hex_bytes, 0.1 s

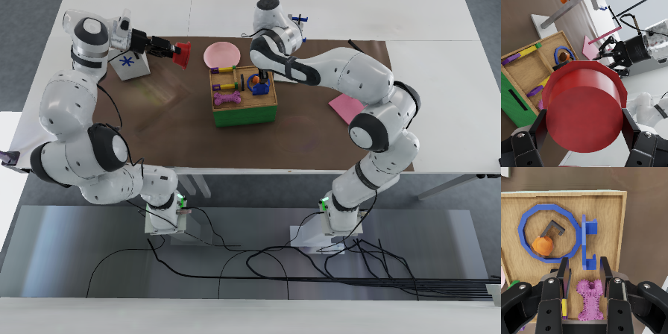R 55 931 753, -1 100 0, 11 0 -99, 36. L -267 799 756, 88 47 7, 45 -78 -43, 75. Camera 1193, 1 93 36, 100 -1 0

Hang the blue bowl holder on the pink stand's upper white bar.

8017FF83D7F38107ED9698008008008008008009BB
